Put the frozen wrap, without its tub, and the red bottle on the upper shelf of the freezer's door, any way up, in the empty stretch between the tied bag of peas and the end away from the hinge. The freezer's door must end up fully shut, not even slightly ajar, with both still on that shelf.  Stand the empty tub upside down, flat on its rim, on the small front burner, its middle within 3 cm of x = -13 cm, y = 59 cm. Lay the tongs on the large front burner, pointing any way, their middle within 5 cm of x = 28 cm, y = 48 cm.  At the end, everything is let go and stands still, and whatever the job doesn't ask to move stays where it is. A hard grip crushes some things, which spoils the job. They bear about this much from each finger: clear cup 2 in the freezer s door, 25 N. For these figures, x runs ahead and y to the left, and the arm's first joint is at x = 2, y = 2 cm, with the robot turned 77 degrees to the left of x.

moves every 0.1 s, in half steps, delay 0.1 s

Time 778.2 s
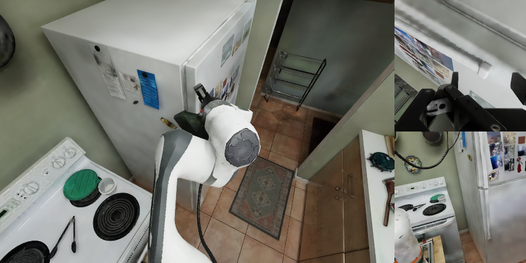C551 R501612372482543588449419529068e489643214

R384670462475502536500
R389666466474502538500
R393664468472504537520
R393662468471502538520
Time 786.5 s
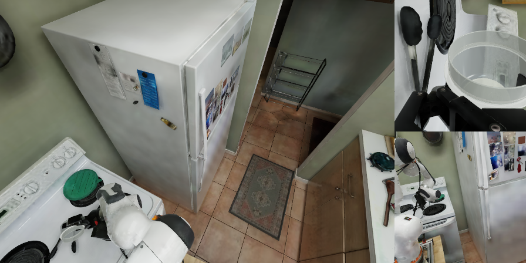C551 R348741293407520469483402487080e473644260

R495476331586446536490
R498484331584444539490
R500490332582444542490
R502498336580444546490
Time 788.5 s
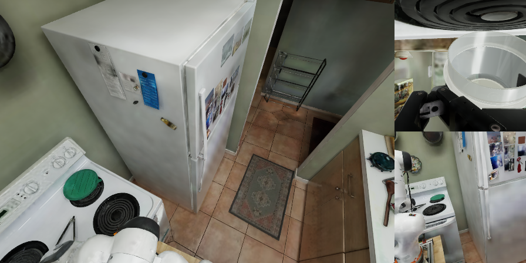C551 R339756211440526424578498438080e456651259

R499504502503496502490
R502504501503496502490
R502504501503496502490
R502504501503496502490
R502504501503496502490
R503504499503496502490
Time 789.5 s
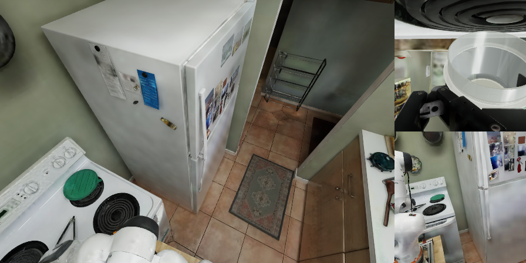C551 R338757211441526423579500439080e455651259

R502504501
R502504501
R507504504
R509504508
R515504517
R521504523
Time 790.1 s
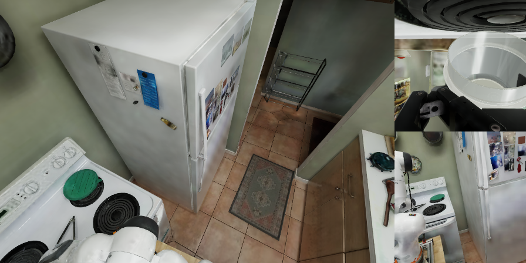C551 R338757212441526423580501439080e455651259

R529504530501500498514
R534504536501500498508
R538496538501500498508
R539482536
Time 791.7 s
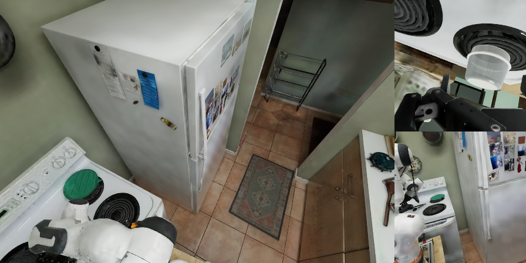C551 R347749252467565432594530483088e465646258

R447496632558478494500
R444496630557482491500
R444498623558488487500
R445496617558492482500
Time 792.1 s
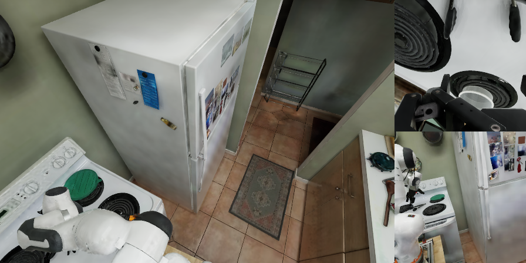C551 R343751274478586453596528507088e460650263

R448498609556500479500
R449498603555506476500
R458498585547512475500
R465496570538514477500
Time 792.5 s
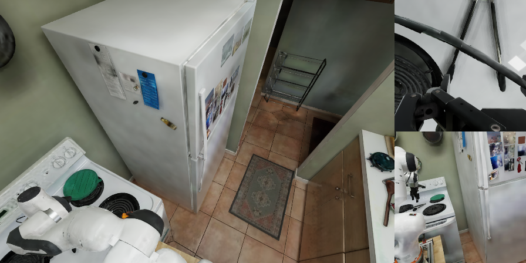C551 R338753292490598483597513518088e453654265

R472494548526516481500
R479492534518514486500
R484488518510512492500
R488486504502510497500
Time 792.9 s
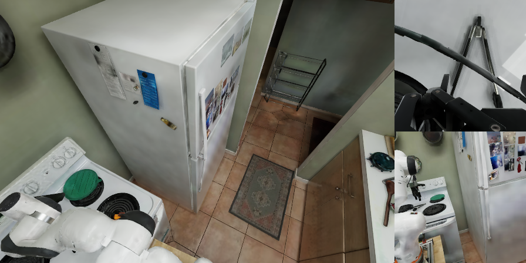C551 R335754301499600499599501516088e447659266

R492482497500510500500
R495482492498508499500
R496482491498508499500
R497482489498508499500
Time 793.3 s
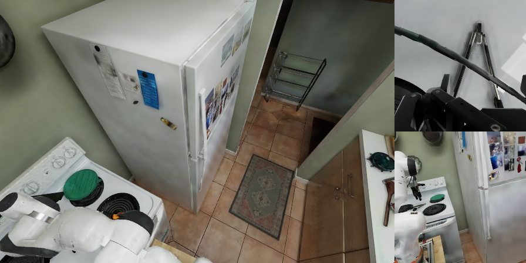C551 R334754302500600501599500515088e445660266

R495486490497506501500
R498490492
R499496494
R502498494
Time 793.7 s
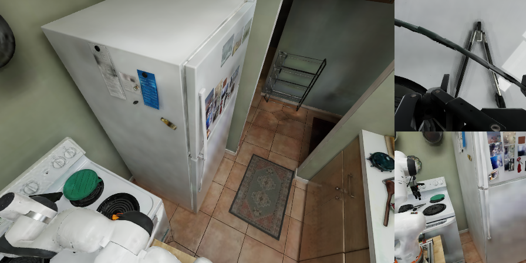C551 R333752302500600501599500512088e445660266

R502500494
R500500496
hold
hold
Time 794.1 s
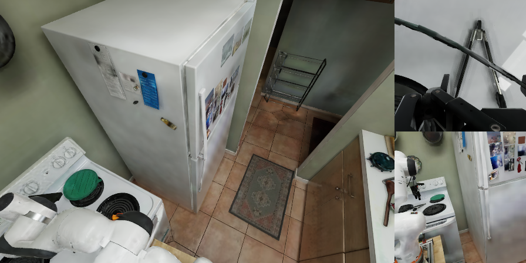C551 R333752301500600501599500512088e445660266

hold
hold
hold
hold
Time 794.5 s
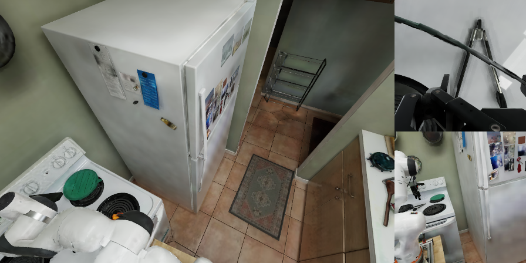C551 R333752301500600500599500511088e445660266

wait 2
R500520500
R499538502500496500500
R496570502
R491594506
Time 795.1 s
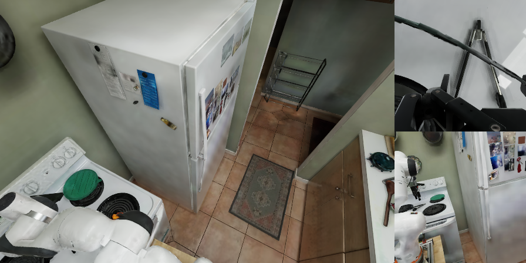C551 R334754301501600499599499511088e445661266

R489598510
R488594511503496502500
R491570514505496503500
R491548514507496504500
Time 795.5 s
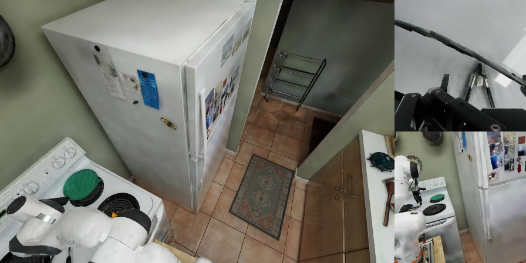C551 R333768300501600497599499512088e442665269

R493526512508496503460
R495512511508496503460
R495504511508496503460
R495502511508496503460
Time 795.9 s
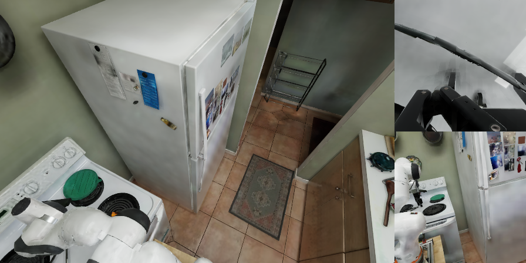C551 R333772300501600496599499512069e440667270

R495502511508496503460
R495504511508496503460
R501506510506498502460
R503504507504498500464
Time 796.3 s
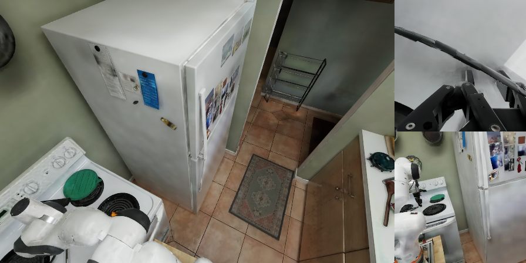C551 R332772301500600498599500513031e440666270

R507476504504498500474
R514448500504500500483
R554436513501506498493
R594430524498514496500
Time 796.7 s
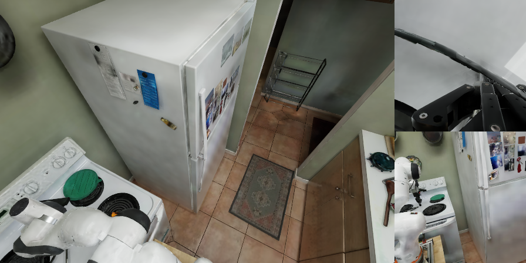C551 R332769302500600499599501513000e442665269

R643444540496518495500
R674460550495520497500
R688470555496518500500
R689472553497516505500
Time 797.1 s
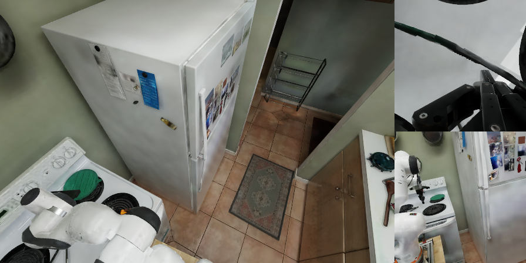C551 R348763310502600498600498505000e451657268

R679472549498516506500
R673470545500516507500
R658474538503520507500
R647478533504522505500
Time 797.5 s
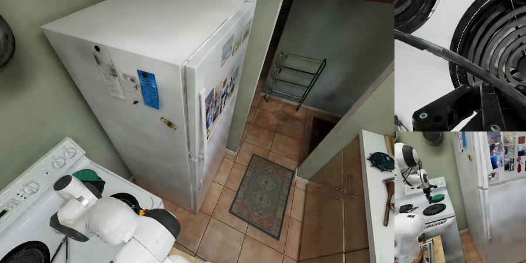C551 R373760321501600497600499496000e465648264

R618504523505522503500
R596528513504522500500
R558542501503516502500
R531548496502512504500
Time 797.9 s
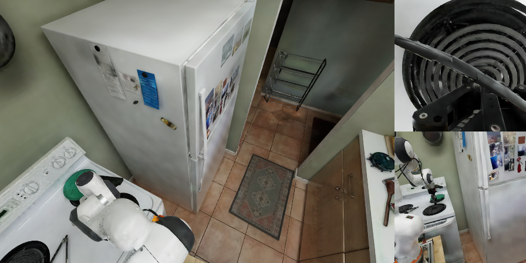C551 R390762326501600499599499487000e473644259

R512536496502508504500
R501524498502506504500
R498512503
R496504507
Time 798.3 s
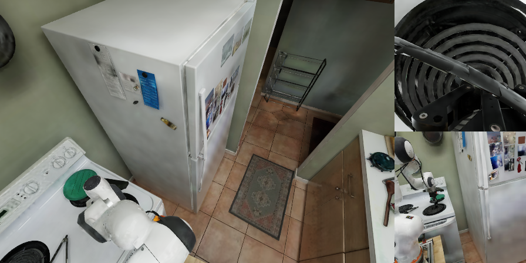C551 R394768325501600499599499485000e473644259

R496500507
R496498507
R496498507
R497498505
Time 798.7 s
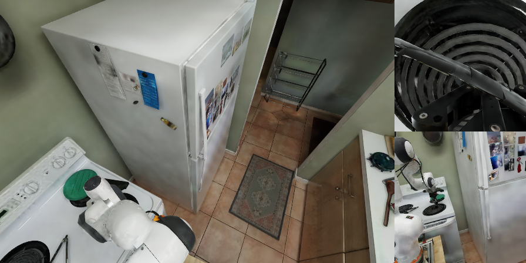C551 R393768325500600499599500484000e473644259

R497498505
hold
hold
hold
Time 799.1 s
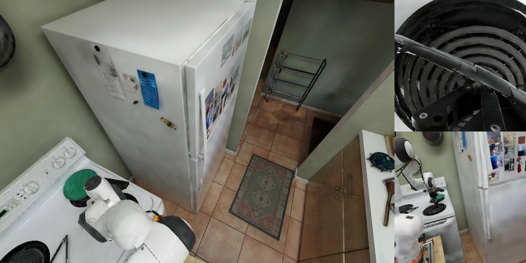C551 R393768325500600500598500482000e473644259

hold
hold
R498478499498500499536
R498456499500500500536
R477444473503488499532
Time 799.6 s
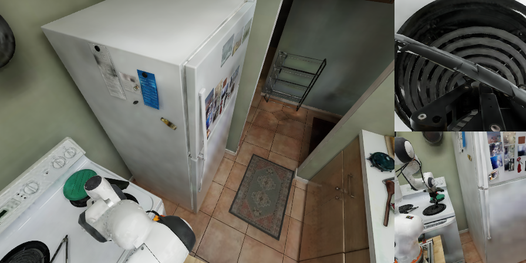C551 R393768326499600500598501482008e473644259

R457434445503478499523
R428442408501462498514
R408454383501450498505
R399462375499446497500
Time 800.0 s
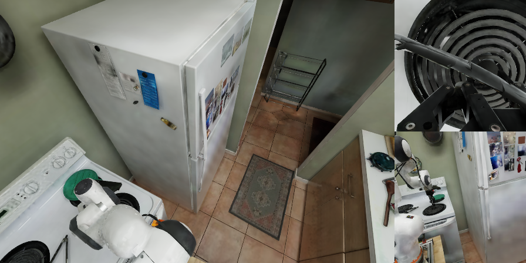C551 R385761319498600502600503491036e474643255

R398466377499444497500
R398466384499444497500
R397466390499444494500
R394470391497448493500
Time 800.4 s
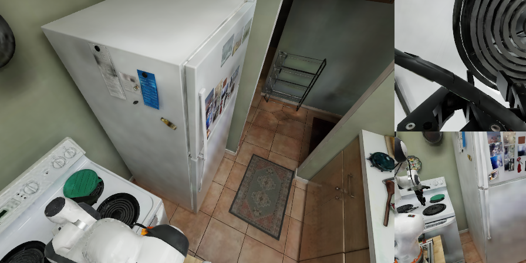C551 R370756299496600503598504517036e472643252

R390472390497450493500
R398476403495456492500
R410478415496462491500
R431484440496470491500
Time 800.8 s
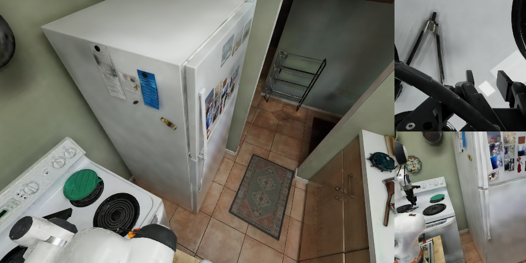C551 R355752281496600502592503538036e466644252

R449488461495478492500
R468492482497484493500
R483494497499488494500
R491494504499492494500
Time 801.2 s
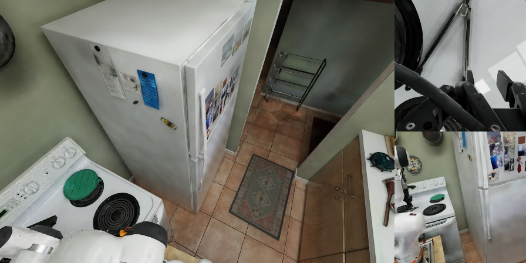C551 R348751274498600500589502546036e461647254

R496494502499492494500
R497492501499494494500
R499492502499494494500
R497494501499494497500
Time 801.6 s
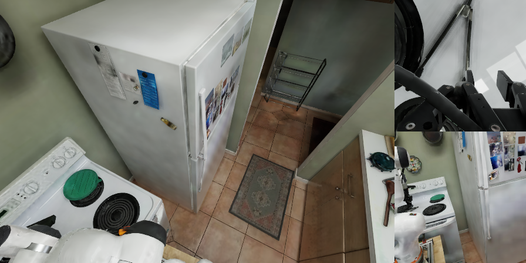C551 R347751274499600500588501547036e460647255

R497496501
hold
hold
hold
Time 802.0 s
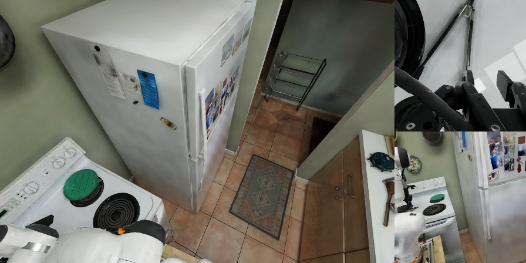C551 R347750274500600500587500549036e459648256

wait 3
R485512505500510500500
R469522509500518500500
R464548508500518500500
R466570505500516500500
R472586499500510500500
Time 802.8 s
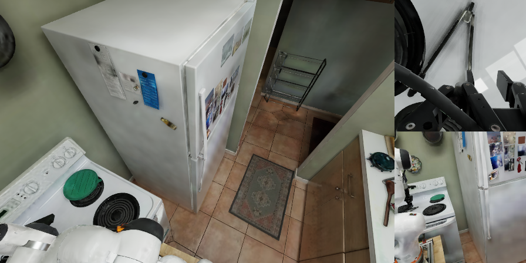C551 R345753276501600500589499545036e457650258

R474592496501508503500
R477582495501506503500
R480572494501506503500
R486552496502506504500
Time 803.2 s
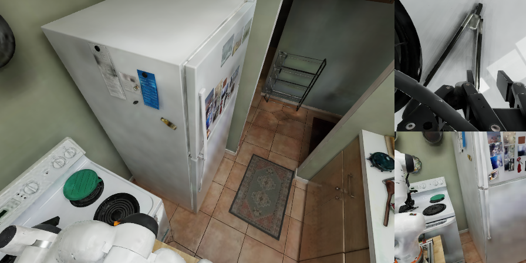C551 R343766276502600499590499544036e452654262

R488538497502506504500
R489522498504506505464
R489514498504506505464
R491508499504506505468
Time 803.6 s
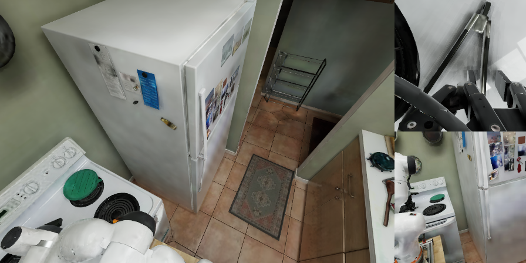C551 R342771276502600498590499544027e449656264

R492506497504506505477
R494506498504506505487
R495506497503506502494
R499506497503504502495
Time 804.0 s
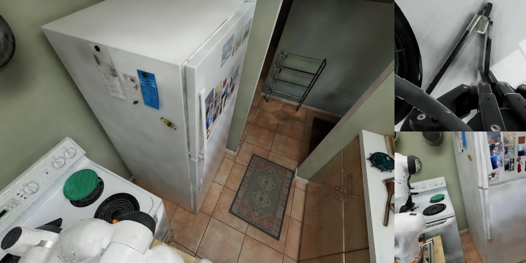C551 R341771276501600499590500543005e449657264

R501506498502502501495
R507476497
R512448496
R538438522511504502495
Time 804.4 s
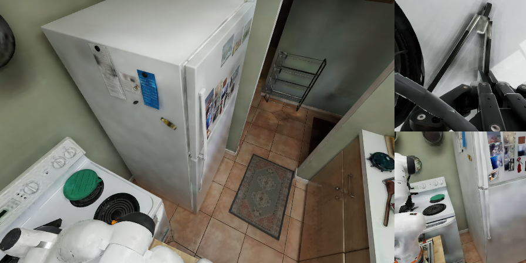C551 R341771276500600500591500542005e449656263

R563432547518506505495
R607438577514510500495
R639446602508516498495
R658452614499518497495
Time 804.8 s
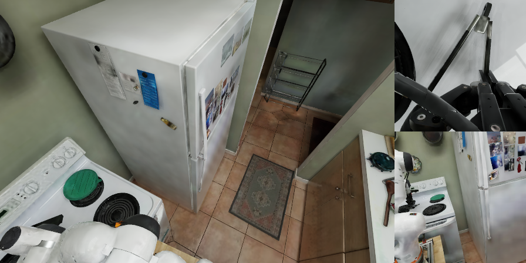C551 R346764283499600506592498539005e455651260

R663454612492518497495
R658456602489516498495
R651460590488514500495
R643468576490512501495
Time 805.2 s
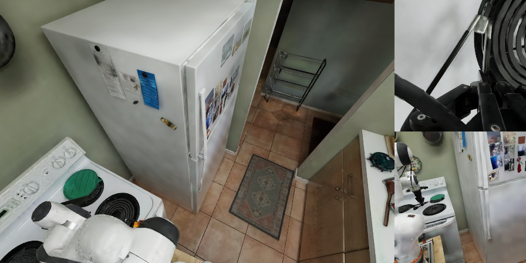C551 R367759302501600504596498528005e467645257

R638476566491510499495
R632486557493508500495
R624494550494506501495
R604516537495504504495
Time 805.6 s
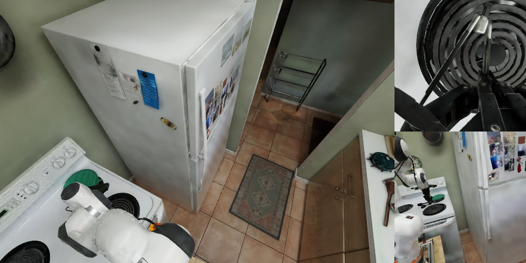C551 R386757315502600502598498520005e475642253

R582536528
R552546511
R529550499
R511538493
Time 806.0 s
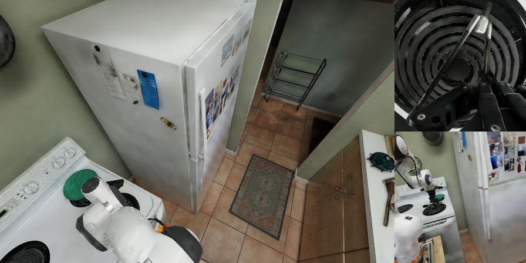C551 R398762321501600501598498517005e478641252

R503528492
R500514496
R499506497
hold
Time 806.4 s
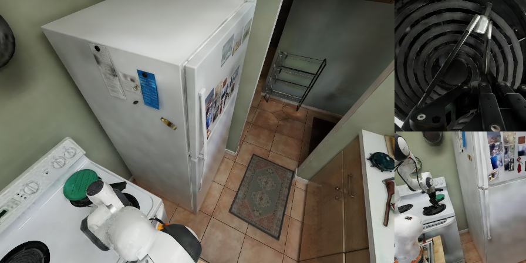C551 R399767321501600501598499517005e477642254

hold
hold
R501496498499496502529
R501496498499498502529
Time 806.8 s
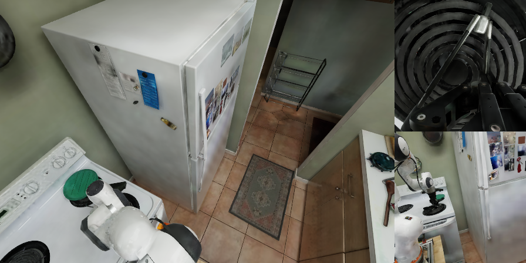C551 R399767321501600501598499518006e477642254

R501496498499498502526
R499496497497500501517
R499472497499500502508
R499448497
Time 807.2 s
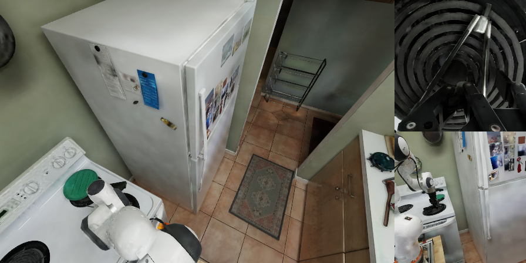C551 R399767321500600500598500519034e477642253

R499406490489498498540
R501372479478496493540
R497374467461494487540
R494390461447492486540
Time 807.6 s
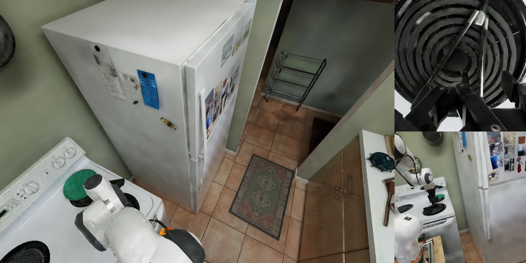C551 R399756319501600494598501520051e479641250

R489416458439490485533
R485434460432490483524
R483452470435490483514
R481462478441492484505
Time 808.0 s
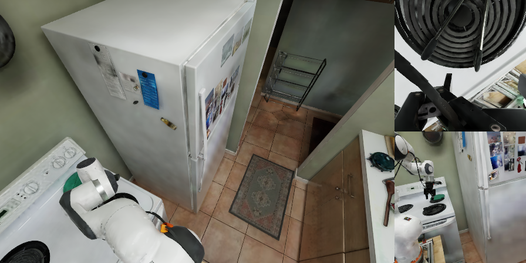C551 R399741310508594468597500525086e478642254

R483474489454494487500
R486480496464496489500
R492486502476496492500
R496490507487498494500
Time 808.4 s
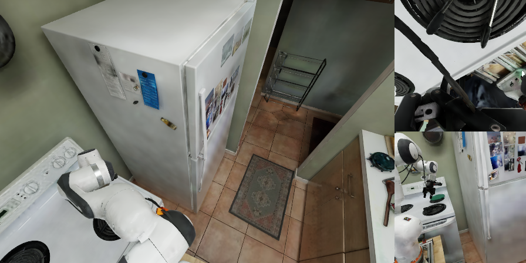C551 R397737306513585449596502528088e473646264

R498492506492500495500
R501492506494500494500
R504494505496500495500
R504496505496500495500
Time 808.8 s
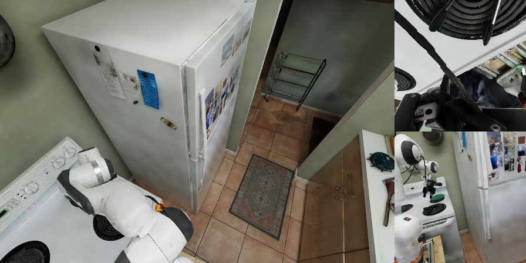C551 R396737307514583446596503529088e471647267

R504498505
R503500507
R501502506
hold
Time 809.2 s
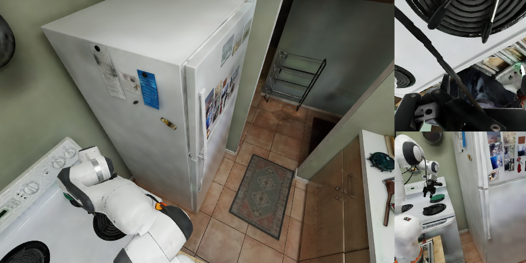C551 R396736307515582444596502529088e471647268

hold
hold
hold
hold
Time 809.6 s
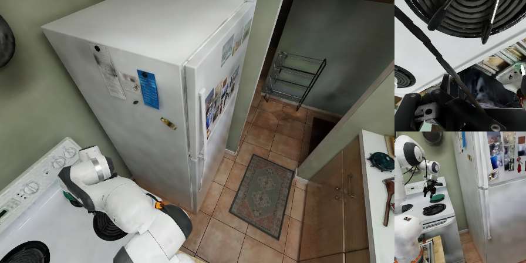C551 R396736307515582444596502529088e470648269

hold
R504500500
R504500500
R504500500
